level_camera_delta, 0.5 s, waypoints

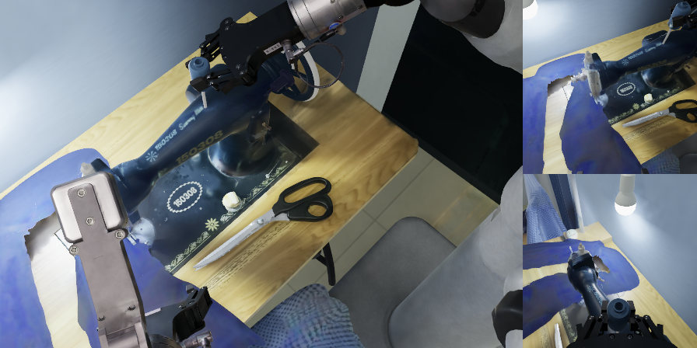R -75 526 405, -86 45 -22, -25 1 97, 22. L -108 543 118, -18 84 52, 93 -3 36, 71. Camera 783, 0 89 45, 100 0 0

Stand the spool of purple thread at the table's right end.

R539474551501499502493
